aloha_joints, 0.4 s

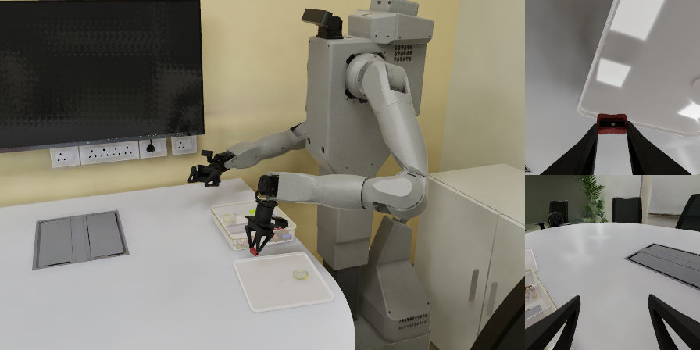R joints 12 -34 7 99 -29 3 34, 536 -222 146, 71 70 -9, 70 -71 -1, 73. L joints 16 52 -48 -114 -67 -20 77, 456 231 70, 29 11 -95, -32 95 1, 31. Camera 973 1693 888, -33 -88 -34, -94 35 0
[0.277, 0.913, -0.830, -1.993, -1.164, -0.349, 1.337, 0.35, 0.205, -0.588, 0.119, 1.735, -0.499, 0.053, 0.590, 0.82]

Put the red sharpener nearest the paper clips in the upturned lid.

[0.268, 0.904, -0.843, -1.946, -1.201, -0.349, 1.292, 0.23, 0.200, -0.589, 0.119, 1.735, -0.500, 0.053, 0.594, 0.82]
